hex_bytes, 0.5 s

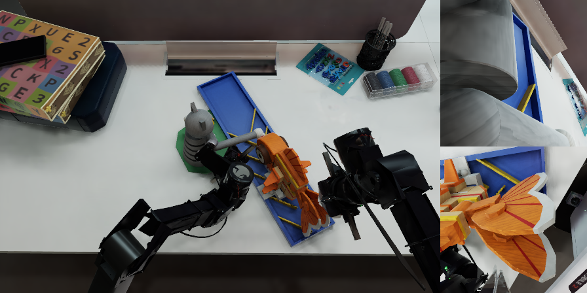R 197 727 255, -20 96 17, 28 23 -93, 0. L 14 881 466, 3 32 95, 62 -75 24, 0. Camera 938, -2 88 47, 100 2 0

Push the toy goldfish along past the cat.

7FD8007FF800800800FFF81496B7E47538246C5FFF
